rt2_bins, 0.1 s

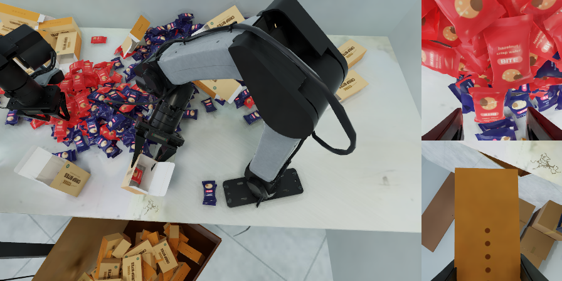R 72 -131 137, -66 58 -48, -33 -79 -52, 40. L 275 107 84, 0 0 -100, -17 -98 0, 50. Camera -121 -246 599, 43 -7 -90, -18 -98 -1

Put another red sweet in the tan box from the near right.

0 128 128 128 128 128 128 155 127 129 125 128 129 128 123
